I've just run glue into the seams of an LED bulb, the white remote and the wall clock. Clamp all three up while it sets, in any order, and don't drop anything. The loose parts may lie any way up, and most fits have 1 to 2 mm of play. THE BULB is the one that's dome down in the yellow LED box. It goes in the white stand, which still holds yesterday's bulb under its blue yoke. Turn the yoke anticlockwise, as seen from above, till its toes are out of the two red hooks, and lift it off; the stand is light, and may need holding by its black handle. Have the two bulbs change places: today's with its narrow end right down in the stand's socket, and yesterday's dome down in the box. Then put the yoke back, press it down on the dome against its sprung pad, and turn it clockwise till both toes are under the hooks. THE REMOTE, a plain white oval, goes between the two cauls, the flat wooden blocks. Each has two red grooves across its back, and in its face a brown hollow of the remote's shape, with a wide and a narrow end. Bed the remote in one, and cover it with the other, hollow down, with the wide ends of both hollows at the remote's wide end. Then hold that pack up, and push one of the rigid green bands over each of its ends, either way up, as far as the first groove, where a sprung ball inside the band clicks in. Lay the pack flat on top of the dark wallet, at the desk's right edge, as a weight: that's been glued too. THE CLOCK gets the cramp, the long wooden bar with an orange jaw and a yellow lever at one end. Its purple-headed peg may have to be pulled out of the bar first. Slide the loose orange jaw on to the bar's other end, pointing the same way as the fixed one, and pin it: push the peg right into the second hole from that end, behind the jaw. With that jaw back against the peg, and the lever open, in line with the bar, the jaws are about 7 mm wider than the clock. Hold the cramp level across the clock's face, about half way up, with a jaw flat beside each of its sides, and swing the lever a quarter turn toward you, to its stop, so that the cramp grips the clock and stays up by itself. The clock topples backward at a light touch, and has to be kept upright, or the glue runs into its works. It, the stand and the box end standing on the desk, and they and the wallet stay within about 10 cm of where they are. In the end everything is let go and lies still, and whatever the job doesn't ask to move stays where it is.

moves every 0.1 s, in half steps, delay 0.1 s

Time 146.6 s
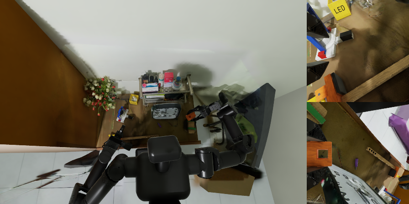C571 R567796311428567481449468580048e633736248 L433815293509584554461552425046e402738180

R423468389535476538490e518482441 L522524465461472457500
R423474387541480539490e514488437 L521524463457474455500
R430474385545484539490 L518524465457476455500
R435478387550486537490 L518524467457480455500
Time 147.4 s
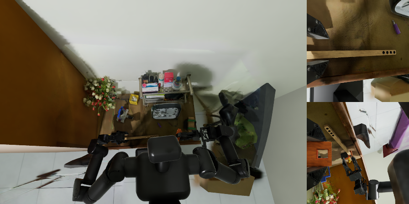C571 R540787270404529498471406517048e622752213 L442825276556582509509504401044e401747188

R481488461560508530490 L506506494491498487500
R491494453568506529490e453458371 Le491496507
R499498452568506527490e467436371
R510494447570502525490e474426378
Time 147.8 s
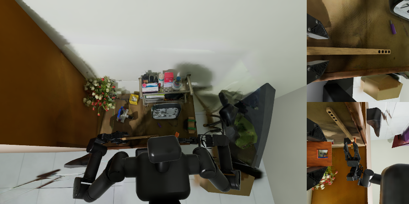C571 R536789268402517510482402499048e612756199 L443826276560580507510500401044e400748190

R512484443559496520490e480436404
R508478438543488513490e487450433
R501480452524488508490e493470461
R497492484506498502490
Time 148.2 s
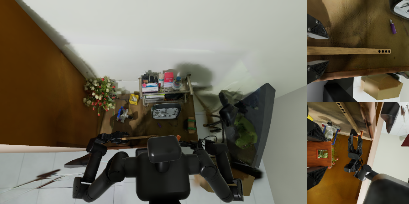C571 R537787261401506511491404474048e610749188 L443826276560579506510500401044e400748190

hold
hold
hold
hold
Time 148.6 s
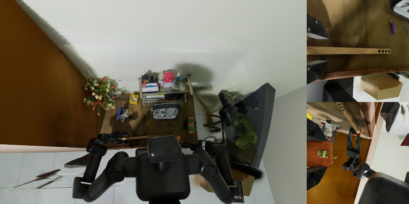C571 R537787261401506511491404473048e610748187 L443826276560579506510500401044e400749190

L506524498
L510548499
L514554501
L516548505
L510526505
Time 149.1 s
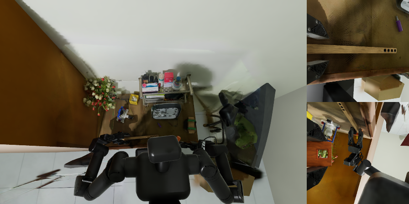C571 R537787261401506511491404473048e609748187 L446836275560580506510499401044e400751192

L504506504
L500498504502500500460
L500498502502500500460
L500500502502500500467
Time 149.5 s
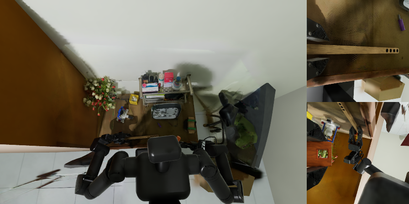C571 R537787261401506511491404473048e609748187 L446837275561579506510500401018e400752193

L500500502502500500483
L500500502500500500483
L500500502500500500483
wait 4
L500476500
L500454500
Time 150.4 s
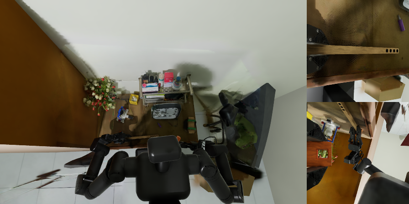C571 R537787261401506511491404473048e609748187 L446836276560579506510500401018e400751192

L508434505502504500490
L514430505504508500490
L539420521510522499490
L560414534514532497490
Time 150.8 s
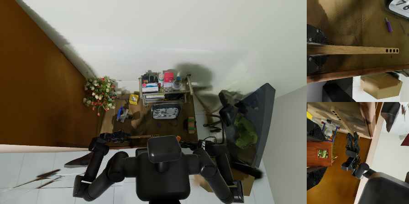C571 R537787261401506511491404473048e609748187 L450822277561579504503502400018e398749194

L573406545520538495490
L575406547520540497490
L575406547520540497490e459496599
L573404551522540497490
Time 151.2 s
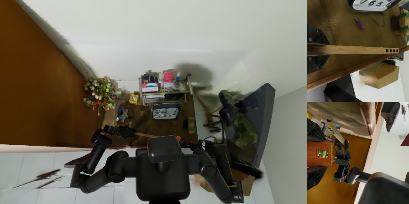C571 R537787261401506511491404473048e609748187 L465803285564577496477514404018e392750208

L563414546520536497490
L557420544520532497490
L544438535516524499490
L532452526512518499490
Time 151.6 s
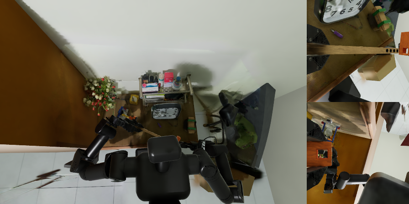C571 R537787261401506511491404473048e609748187 L476789292564577490457525414018e389750225

L519474515506508498490
L507490509
hold
hold
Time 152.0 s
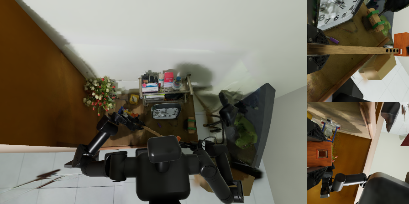C571 R537787261401506511491404473048e609749187 L479786294564576490454528416018e390751230

hold
R491500507
R483498515498500502490
R477498516
R477500516
R475498514
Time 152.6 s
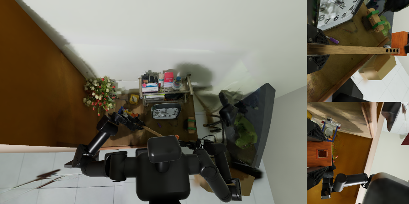C571 R533786264401505511492404474048e608752189 L479786294564576490454528416018e390751230

R475498514
R469498516e501514516
R461498519e503516522
R461500519
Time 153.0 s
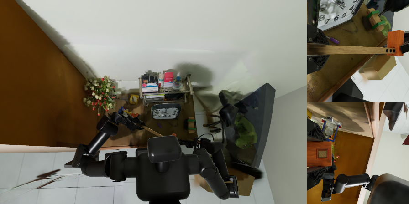C571 R527786267401506512492404474048e606756193 L479786294564576490454528416018e390751230

R460498521
R462496522
R465496520e502516524
R479498511e509502515
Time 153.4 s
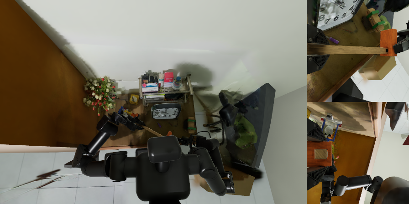C571 R519785272401505512492404474048e605760196 L479786294564576490454528416018e390751230

R494502502
hold
hold
hold
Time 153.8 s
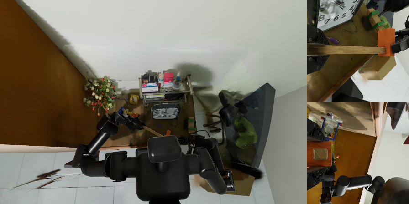C571 R519785272401505511492404474048e606761198 L479786294564576490454528416018e390751230

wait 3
R500500500500500500518
R500500500500500500518
R500500500500500500515
R500500500500500500507
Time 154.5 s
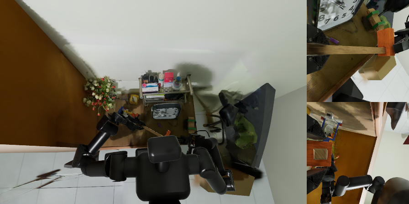C571 R519785272401505511492404474063e606761198 L479786294564576490454528416018e390751230

hold
hold
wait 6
R528500496 L479504491
R555498492 L455510479
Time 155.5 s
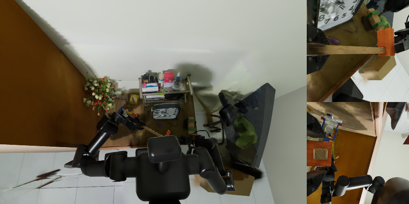C571 R520785272401504511493404474064e607759198 L478786293564576490453528416018e389750227

R578490497488506505500 L430522471
R586476500473510512500 L420530463500498502490
R577470513457516519500e550452505 L422558465510484497490
R563464522442518526500e559444516 L428582467521472491490
